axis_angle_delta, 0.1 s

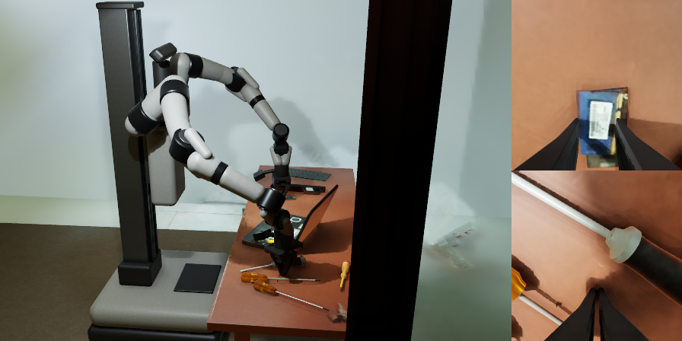R 427 -405 12, 0 0 -100, 65 76 0, 4. L 392 167 14, 1 -1 -100, -16 99 -1, 29. Camera 477 -1756 823, -9 94 -34, 100 10 0

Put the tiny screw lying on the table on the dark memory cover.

right position: 0.0 0.1 1.1; rotation: -0.68 -0.72 0.11 0.1; gripper: 0.0
left position: 0.0 -0.1 0.8; rotation: 0.74 0.45 0.50 0.2; gripper: 2.7
